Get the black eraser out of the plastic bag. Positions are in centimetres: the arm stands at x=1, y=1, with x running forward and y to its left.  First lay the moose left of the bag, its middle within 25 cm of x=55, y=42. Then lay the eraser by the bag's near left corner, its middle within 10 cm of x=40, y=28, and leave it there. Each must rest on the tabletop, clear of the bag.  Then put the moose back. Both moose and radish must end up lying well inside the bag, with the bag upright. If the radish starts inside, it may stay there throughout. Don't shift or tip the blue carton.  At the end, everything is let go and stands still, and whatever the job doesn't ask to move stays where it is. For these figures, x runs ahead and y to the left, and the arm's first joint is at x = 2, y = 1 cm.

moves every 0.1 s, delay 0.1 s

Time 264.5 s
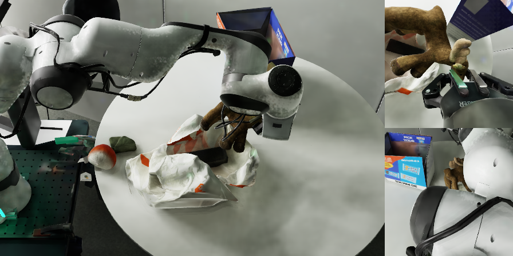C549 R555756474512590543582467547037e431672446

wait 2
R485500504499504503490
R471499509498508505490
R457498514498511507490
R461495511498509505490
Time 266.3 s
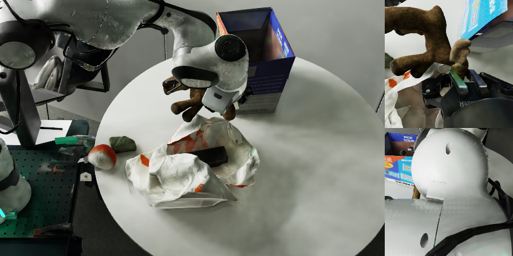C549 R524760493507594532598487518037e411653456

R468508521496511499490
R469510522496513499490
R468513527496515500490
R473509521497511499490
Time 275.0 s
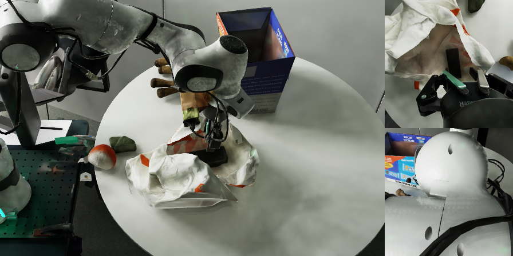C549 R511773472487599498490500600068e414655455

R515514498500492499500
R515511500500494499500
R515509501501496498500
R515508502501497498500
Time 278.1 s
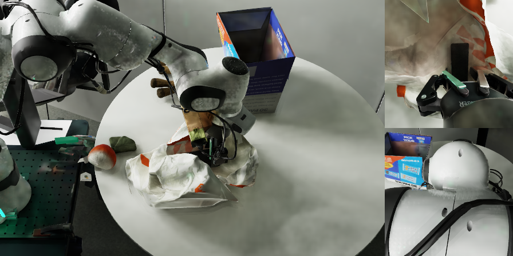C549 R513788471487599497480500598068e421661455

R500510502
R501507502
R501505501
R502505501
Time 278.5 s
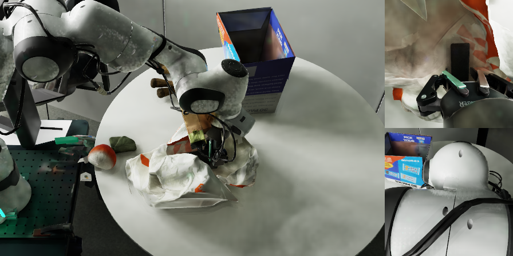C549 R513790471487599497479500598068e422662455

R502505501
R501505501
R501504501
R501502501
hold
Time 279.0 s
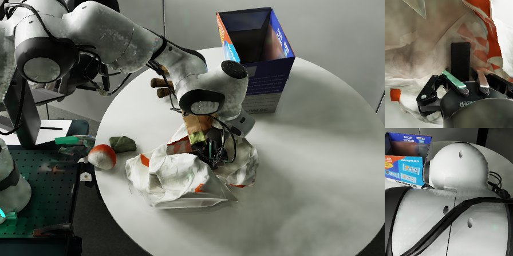C549 R513791471487599498479500598068e422662455

hold
hold
hold
R501499500500500500460
R501499500500500500460
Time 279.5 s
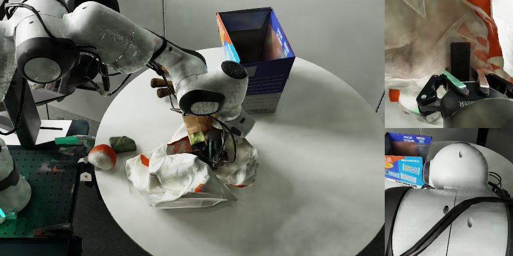C549 R513791471487599498479500598065e422662455

R501499500500500500460
R501499500500500500460
R500499500500500500460
R500499500500500500460
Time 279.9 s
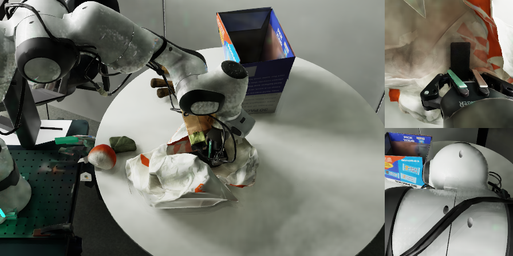C549 R513791471487599498479500598047e422662455

R500499500500500500460
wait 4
R500486498
R500472496499499501490
R499454491499496503490
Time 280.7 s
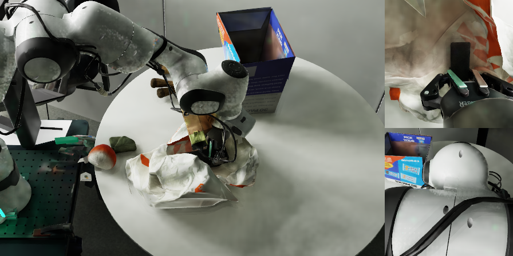C549 R514790471488599498478500598047e421661455

R496440485499494505490
R486432488499493506490
R476431492499493506490
R477452496500495505490
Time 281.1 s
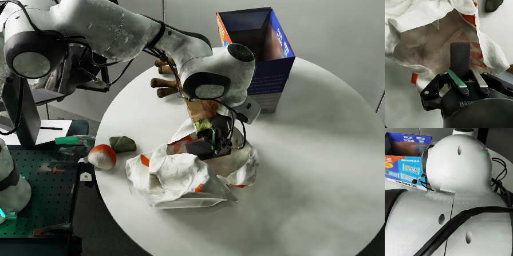C549 R514774469485599496473500596047e417658454

R481473499500498503490
R486491500
R488501499
R489504499
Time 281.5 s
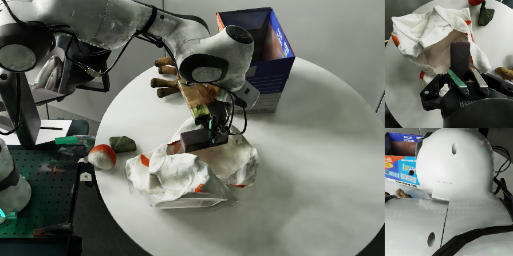C549 R511764468484599495470500595047e412654454

R490502499
R493501499
R495499500
R497497500
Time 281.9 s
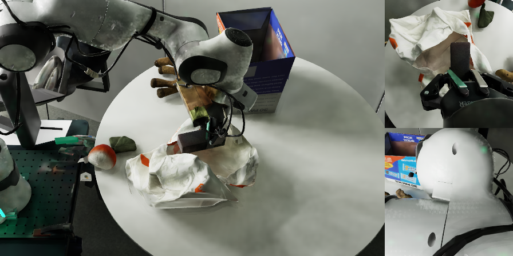C549 R509766468482598494470500595047e412654454

R498497500
R498497501
R499498501
hold
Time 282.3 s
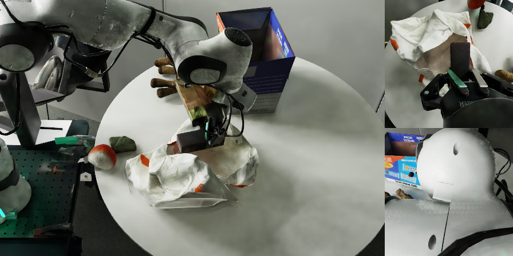C549 R509765468482598495470500595047e412653454

hold
hold
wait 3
R490496509
R479491517
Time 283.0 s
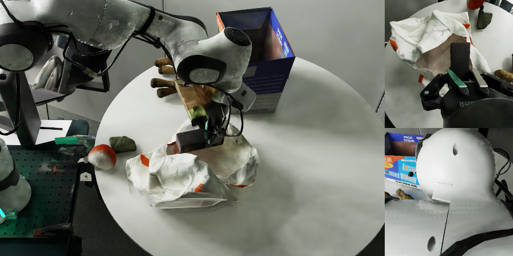C549 R508765469482598495470499595047e410653454

R470487523
R464487528499501498490
R461490531498502497490
R461494532498503496490
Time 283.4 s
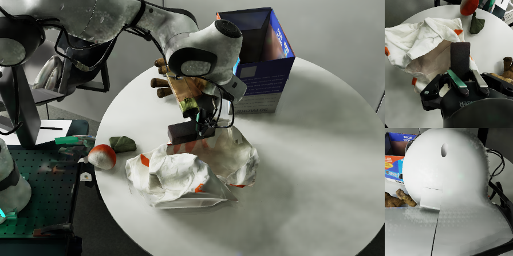C549 R501762475481598496469498595047e406650455

R464500533499504495490
R466505533499505494490
R468508532499505494490
R470512532499505495490
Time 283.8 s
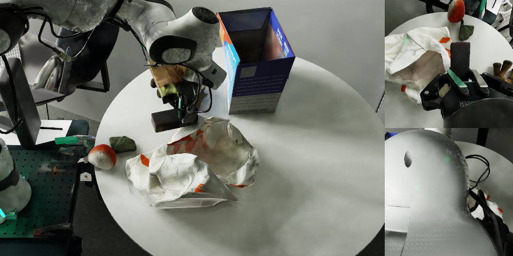C549 R489762486483598495470499595047e398646457

R472515533500505495490
R474517533500505495490
R476521532500505496490
R478524532500505496490
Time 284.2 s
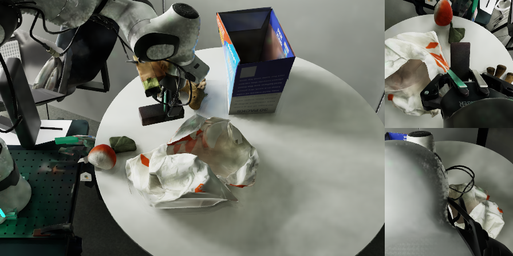C549 R480767495484599495472500596047e394645458

R480525532501505496490
R482528532501505497490
R484531532501505497490
R487532530501504497490
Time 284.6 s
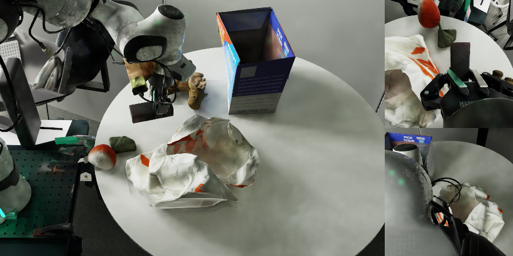C549 R472774504486599496475500597047e393645460

R493527524501504498490
R497526519500503498490
R501524514500503498490
R503524512500503498490
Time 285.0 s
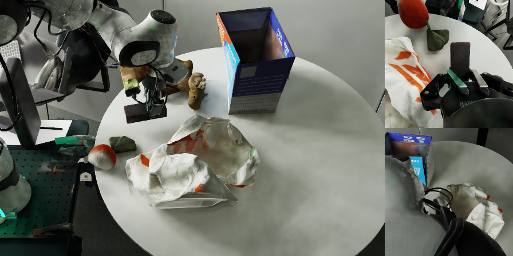C549 R468781509486599497476500597047e396646462

R504522511500502498490
R504520510
R505517510499501497490
R505515509499501497490
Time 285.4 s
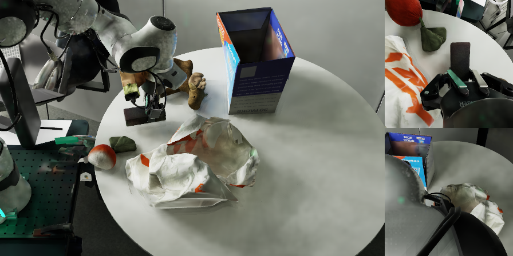C549 R467787511485599498477499597047e399647463

R505514509499501497490
R505513508499501497490
R505513507499501497490
R506510506499501497490
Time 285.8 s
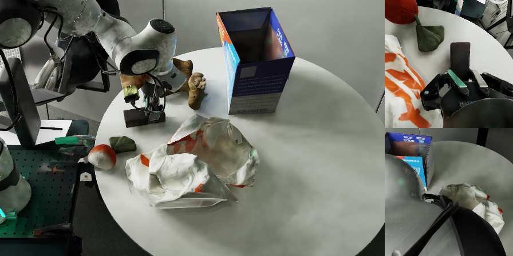C549 R466789512485599498478498597047e401648464

R506508506499501497490
R506506505499501497490
R506505505498501497490
R506505505498501497490
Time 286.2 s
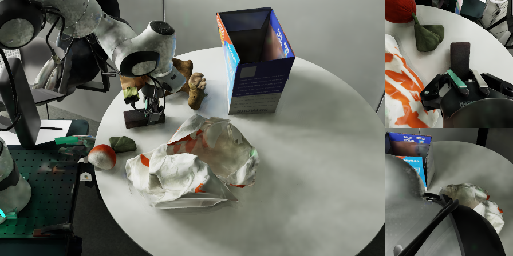C549 R466791512485599498478498598047e401649464

R506505505499501497490
R506504505
R505503503
R504502501
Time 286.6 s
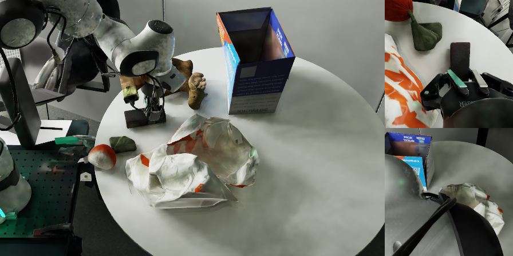C549 R467791514487599498479500598047e402649465

R504500500
R503499500
R503499500
hold
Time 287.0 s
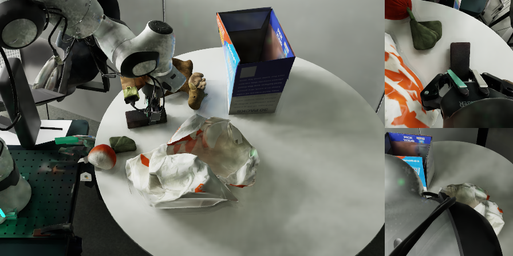C549 R468792514488599498479500598047e402650465

hold
hold
hold
R499500500499499500517
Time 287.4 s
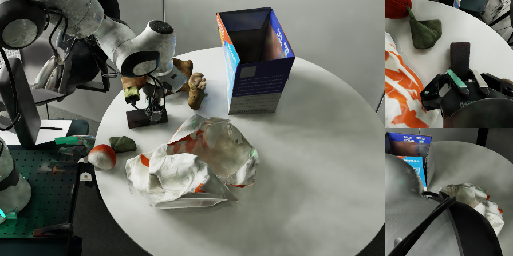C549 R468792514488599498479500598047e403650465

R499499500499499500517
R499499500499500500517
R499499499500500501510
hold
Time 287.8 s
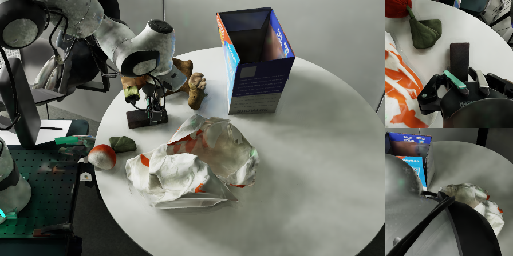C549 R468792514488599497478500598064e403650465

hold
hold
hold
hold
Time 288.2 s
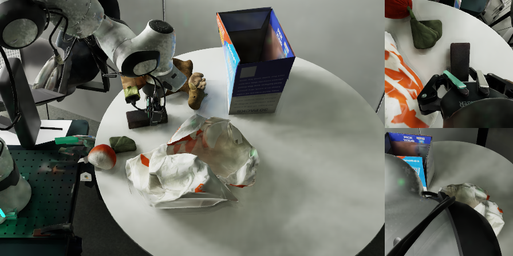C549 R468792514488599497478500598064e403650465

hold
hold
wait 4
R500485500500500500524
R501470500500500501524
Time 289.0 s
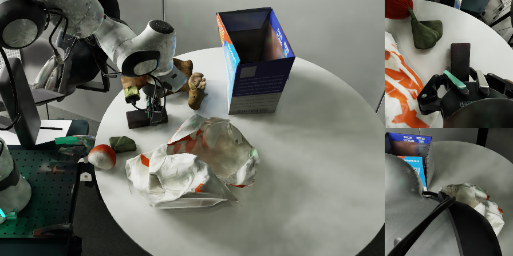C549 R468792513487599497479501598067e402649465

R496454489498498506522
R490443478497497510512
R484451467496496513500
R480463461496495514500
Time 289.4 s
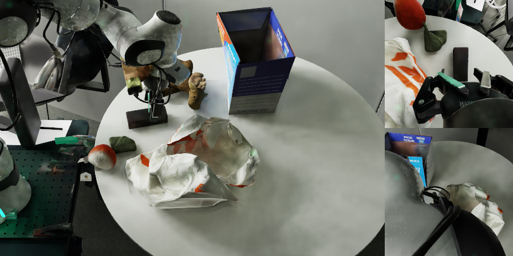C549 R467781510480598494477502597088e398647463

R480477462496496514500
R479487461496496515500
R480491460495496515500
R481492461496496515500
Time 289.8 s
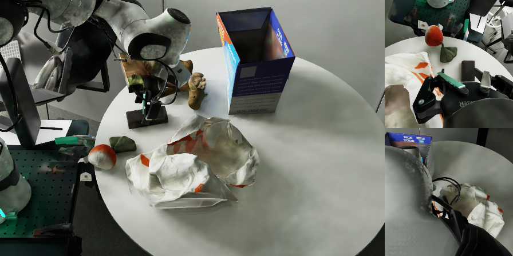C549 R460772496463592487472502596088e395645460

R482493460496496515500
R484495459495496514500
R486497461495496513500
R492500470496496509500
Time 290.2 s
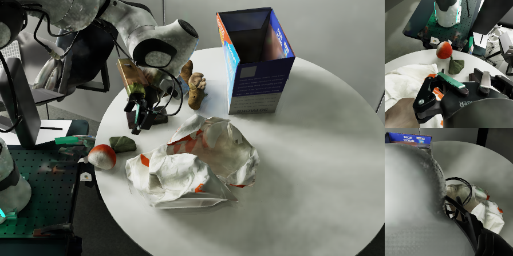C549 R453770486450585483469500595088e396646459

R493504475496497507500
R493506478496497506500
R493507479496497505500
R494507480497497504500
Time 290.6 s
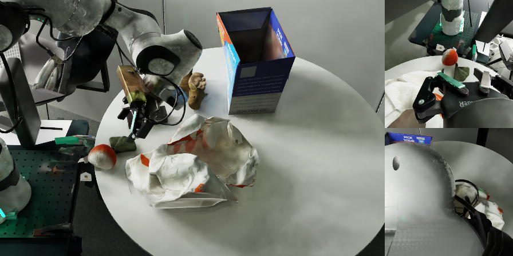C549 R450770479443580481467499594088e398646458

R495506482497497503500
R495506483497498502500
R495505484497498502500
R494506485497498502500
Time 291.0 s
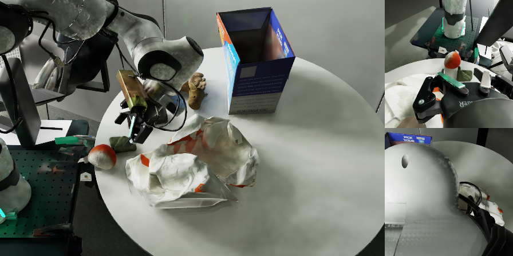C549 R448771476439577480466498594088e399647458

R494506484497498502500
R495506485497498501500
R497505487497498500500
R498504489497498499500
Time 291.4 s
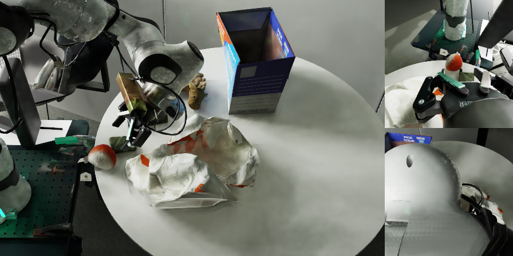C549 R446771474437575479466498594088e400647457

R499504491498498499500
R499503492498498499500
R499503492498498499500
R499503492498498499500
R499503493
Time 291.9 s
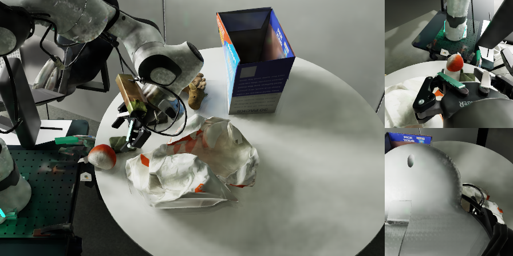C549 R446772473437575478465499594088e400647457

R500503496
R501502498
hold
R502501501
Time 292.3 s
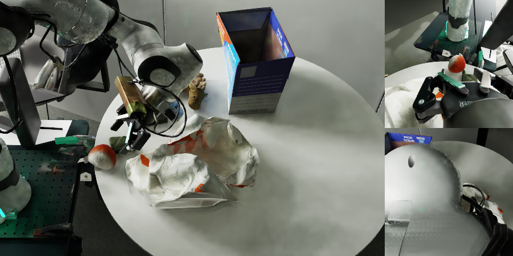C549 R445772471437574476464500593088e400647457

hold
hold
hold
hold
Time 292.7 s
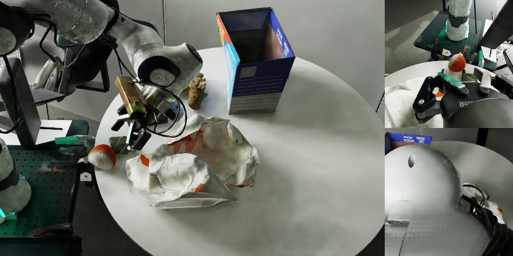C549 R446773471438575476464500593088e400647457

hold
R493507499
R486514497
R480521495
R478523494
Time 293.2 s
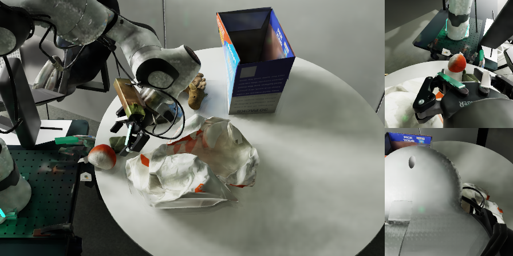C549 R444776471438575476464500593088e400647457

R479521494499501500500
R485514496
R488511496
R491509497
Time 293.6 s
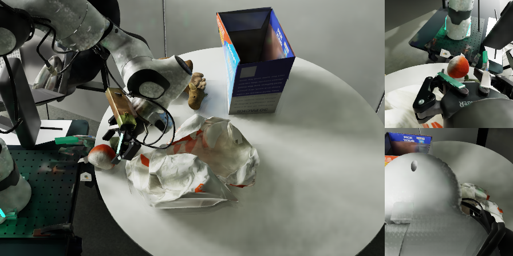C549 R438781469438575477464499593088e400647457

R492508497
R493507498
R494507498
R494507498
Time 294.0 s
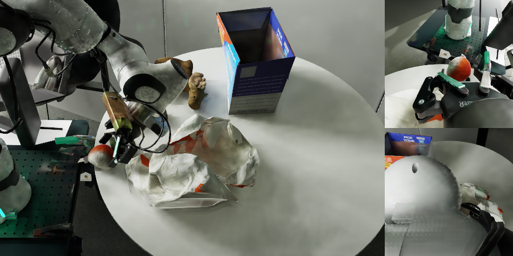C549 R436784469438575477464499593088e400647457

R494507498
R495505498
R497503499
hold
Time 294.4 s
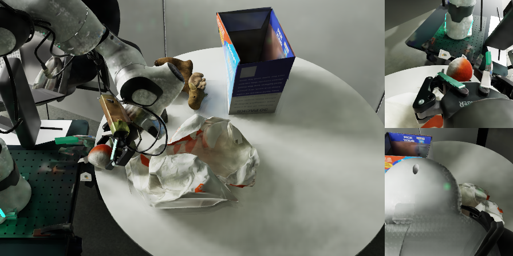C549 R434786468438575477464499593088e400647457

hold
hold
hold
R501500500499501499460
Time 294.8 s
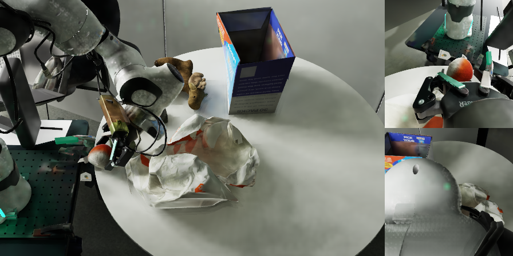C549 R434786468438575477464500593088e400647457

R501500500500501500460
R501500500500500500460
R500500500500500500460
R500500500500500500460
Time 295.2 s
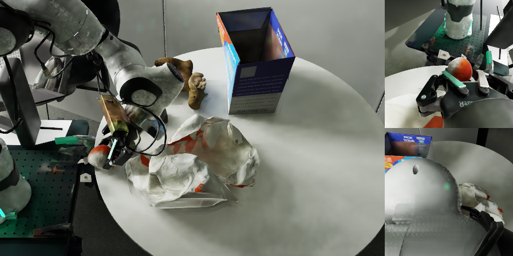C549 R434786468438575477465500594070e400647457

R500500500500500500460
R500500500500500500460
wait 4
R506486500
R511472500
R527459500500502500490
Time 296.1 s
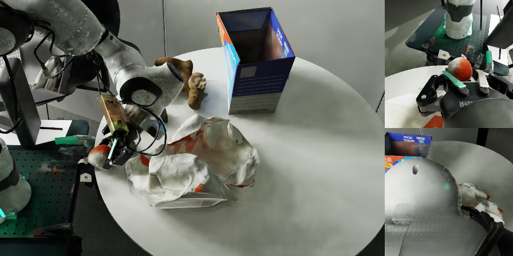C549 R434786468439575476465501594069e399647457

R541449500500502500490
R554448500501503500490
R561452499501503500490
R545468499
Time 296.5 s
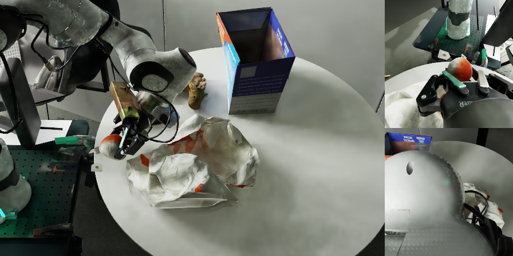C549 R448771468441578478468503595069e397646456

R527483499501500503490
R511496500501499505490
R504502500501498506490
R502502500501498505490
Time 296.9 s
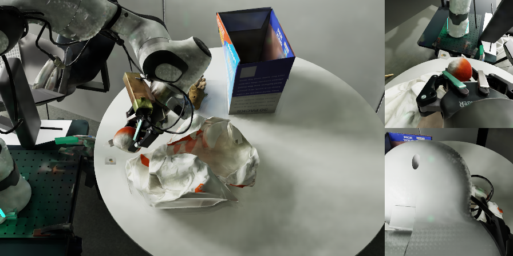C549 R454766468442579479470503595069e399646456

R502500500501498505490
R503499500501499504490
R503499500
R502499500
